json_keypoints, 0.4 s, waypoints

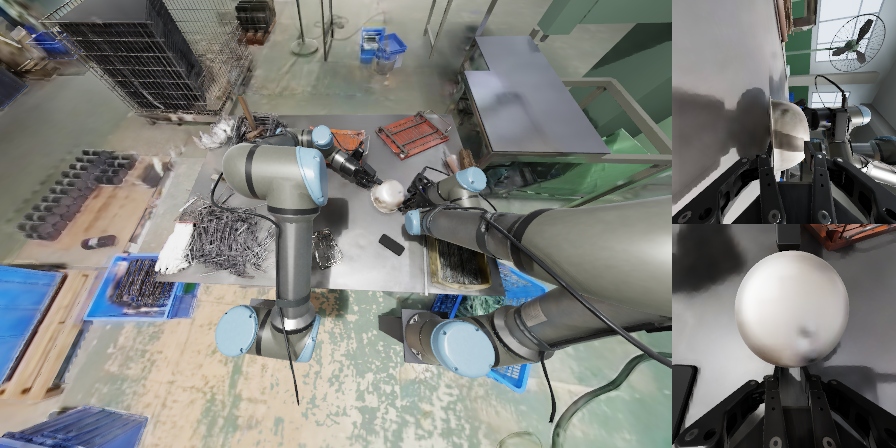R 494 -232 16, 22 39 -89, 87 -50 -1, 33. L 559 -115 76, -49 -85 -20, -10 -17 98, 48. Camera 66 6 753, 41 6 -91, 6 -100 -4
{"right": {"points": [467.5, -278.9, 123.3, 470.9, -218.6, 16.3, 516.5, -244.9, 15.9]}, "left": {"points": [617.3, -12.9, 99.7, 555.2, -120.7, 108.9, 562.0, -108.8, 42.2]}}

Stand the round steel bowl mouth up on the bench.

{"right": {"points": [466.0, -280.8, 125.7, 469.5, -220.5, 18.7, 514.8, -246.6, 18.3]}, "left": {"points": [615.8, -14.4, 100.1, 553.7, -122.0, 110.1, 560.5, -110.9, 43.7]}}
